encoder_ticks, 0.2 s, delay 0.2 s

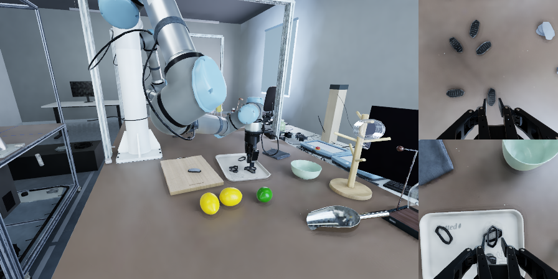R joints 51 -75 88 -72 123 59, 528 -445 49, 0 -1 -100, -19 -98 1, 42. L joints -28 -111 -104 -98 -109 -144, 360 224 45, 0 0 -100, 96 -29 0, 33. Camera 49 -1247 464, 29 91 -31, 95 -31 0
2631,1195,3055,1231,3445,2717,42,1731,790,864,931,813,415,33

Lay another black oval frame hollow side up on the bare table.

2619,1204,3017,1266,3438,2728,42,1731,790,864,931,813,415,34
